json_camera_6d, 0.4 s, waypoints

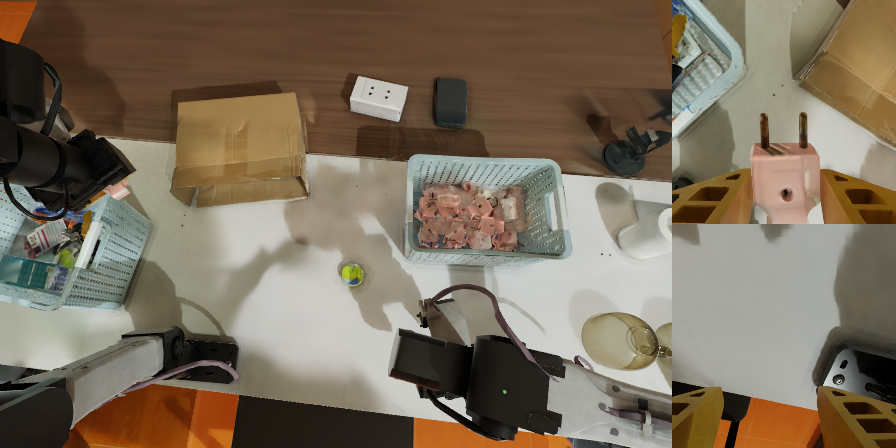R 171 229 571, 5 32 95, 98 -19 1, 49. L -324 -61 511, -7 3 100, 79 -61 8, 32. Camera 719, -4 -32 -95
{"right": {"position": [0.171, 0.229, 0.571], "rotation": [-0.186, -0.927, 0.327, 0.981, -0.193, 0.013], "gripper": 0.049}, "left": {"position": [-0.324, -0.061, 0.511], "rotation": [-0.613, -0.790, -0.017, 0.787, -0.613, 0.078], "gripper": 0.032}}

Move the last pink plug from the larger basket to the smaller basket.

{"right": {"position": [0.171, 0.228, 0.571], "rotation": [-0.187, -0.927, 0.326, 0.981, -0.193, 0.014], "gripper": 0.050}, "left": {"position": [-0.209, -0.061, 0.497], "rotation": [-0.165, -0.986, -0.010, 0.984, -0.164, -0.072], "gripper": 0.000}}
